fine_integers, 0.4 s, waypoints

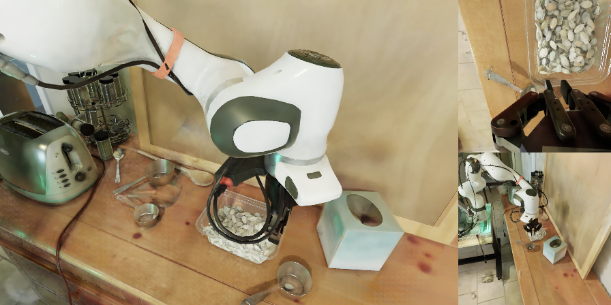R 427 -521 103, 2 1 -100, 100 -3 2, 20. Camera 78 -567 528, 75 34 -57, 44 -90 4
42731,-52063,10321,22509,21854,280,2007

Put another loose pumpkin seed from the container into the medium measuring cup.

43533,-43944,9088,23546,20809,5,2045
